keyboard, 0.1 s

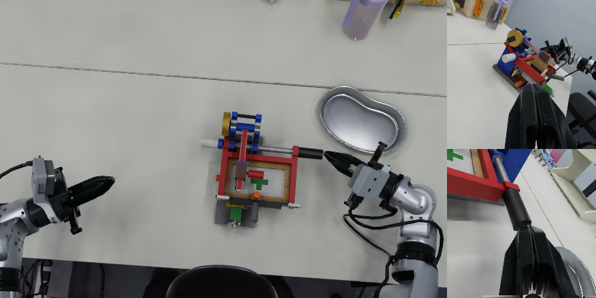R 192 845 244, -81 22 55, 40 -49 78, 0. L -190 785 181, 91 2 42, 37 -51 -78, 0. Camera 925, 0 96 29, 100 0 0

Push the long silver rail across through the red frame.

R> a2
